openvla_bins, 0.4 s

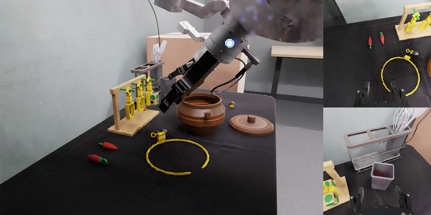R 65 -133 924, -53 29 80, 73 -33 60, 69. L 23 -13 475, -53 59 61, 54 -31 78, 49. Camera 364, -2 -93 -37

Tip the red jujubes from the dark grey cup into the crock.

125 131 138 130 138 145 253 128 128 128 128 128 128 178
